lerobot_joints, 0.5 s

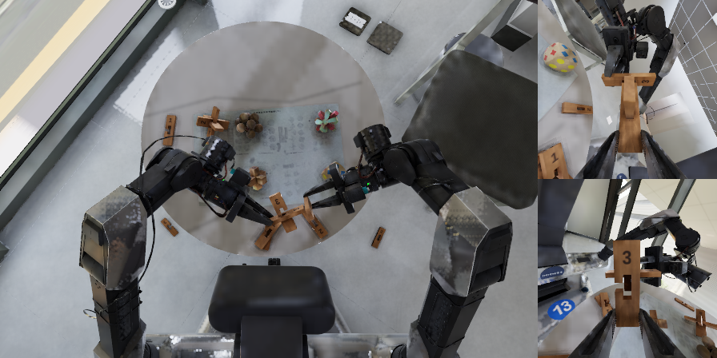R joints 19 110 -110 66 60 -117, 345 -83 575, -31 88 -35, 84 43 34, 25. L joints -31 116 -111 62 -66 26, 302 14 588, -48 -86 -16, -40 5 91, 25. Camera 302 0 1161, 15 2 -99, 0 -100 -2
{"right_j1.pos": 18.6, "right_j2.pos": 110.3, "right_j3.pos": -109.9, "right_j4.pos": 65.7, "right_j5.pos": 59.6, "right_j6.pos": -116.8, "right_grip.pos": 26, "left_j1.pos": -31.2, "left_j2.pos": 115.9, "left_j3.pos": -110.8, "left_j4.pos": 62.3, "left_j5.pos": -65.5, "left_j6.pos": 25.6, "left_grip.pos": 26}

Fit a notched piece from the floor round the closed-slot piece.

{"right_j1.pos": 19.5, "right_j2.pos": 109.6, "right_j3.pos": -108.4, "right_j4.pos": 63.5, "right_j5.pos": 59.3, "right_j6.pos": -115.2, "right_grip.pos": 0, "left_j1.pos": -31.2, "left_j2.pos": 115.9, "left_j3.pos": -110.8, "left_j4.pos": 62.3, "left_j5.pos": -65.5, "left_j6.pos": 25.6, "left_grip.pos": 0}
